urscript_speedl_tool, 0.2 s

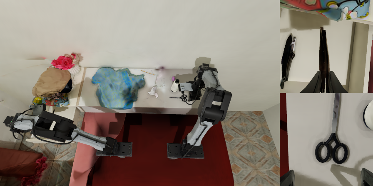R 310 883 437, -21 98 -4, -3 3 100, 78. L -567 894 285, 4 86 52, 98 -12 13, 11. Camera 1062, -1 89 46, 100 1 0

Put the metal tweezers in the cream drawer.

speedl(in_tool([0.000, 0.000, 0.000, 0.00, 0.00, 0.00]), a=5) # right
rq_move(54) # right
speedl(in_tool([-0.059, -0.094, 0.087, -0.10, 0.06, 0.33]), a=5) # left
rq_move(244) # left
